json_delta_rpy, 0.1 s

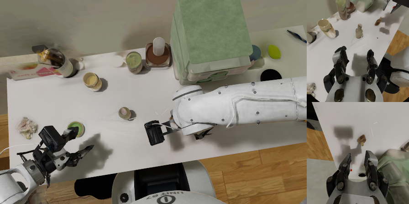R 299 -96 98, 1 -1 -100, 98 18 1, 41. L 284 226 122, 47 -74 -48, -81 -58 11, 61. Camera 233 9 842, 19 -3 -98, -15 -99 0

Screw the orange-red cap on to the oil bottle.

{"right": {"position": {"x": -4.8, "y": -27.2, "z": -3.3}, "rotation": {"roll": 0.2, "pitch": 0.0, "yaw": 3.2}, "grip": 0.33}, "left": {"position": {"x": -2.6, "y": -19.5, "z": -7.1}, "rotation": {"roll": -2.3, "pitch": -2.0, "yaw": -2.2}}}
